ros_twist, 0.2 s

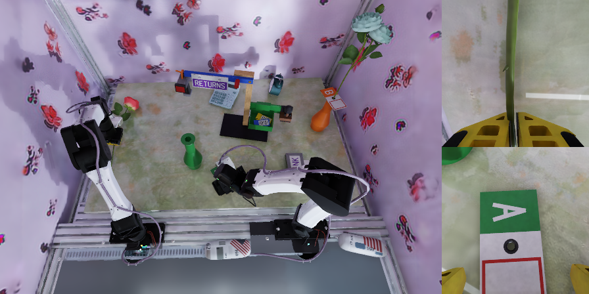R 200 -37 30, 51 27 -81, 50 -87 3, 80. L 389 461 28, 1 11 -99, -5 -99 -11, 4. Camera -188 -22 942, 51 1 -86, -2 -100 -2

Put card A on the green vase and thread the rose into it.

right_twist: {linear: {x: 0.013, y: 0.012, z: -0.024}, angular: {x: 0.00, y: 0.00, z: 0.00}}
right_gripper: {position: 0.080}
left_twist: {linear: {x: 0.000, y: 0.000, z: 0.000}, angular: {x: 0.00, y: 0.00, z: 0.00}}
left_gripper: {position: 0.000}
